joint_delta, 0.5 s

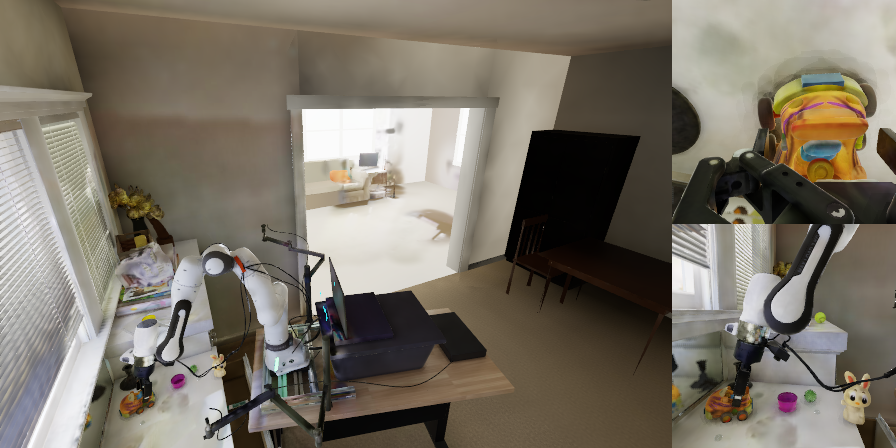R joints -11 28 20 -130 -12 170 -17, 579 127 -171, 22 15 -96, -56 83 1, 88. Camera -70 1235 1011, -16 -91 -37, -98 18 0

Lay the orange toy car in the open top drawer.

R503502498503497501509501
